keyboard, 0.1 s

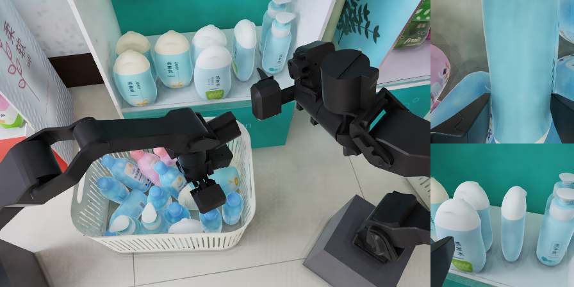R 121 492 410, -37 34 86, 92 0 40, 86. L -38 792 296, 6 99 -10, 44 -11 -89, 37. Camera 887, 0 89 46, 100 0 0

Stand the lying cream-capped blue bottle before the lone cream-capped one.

R> x1 L> a1 r11 i1 q1 x9
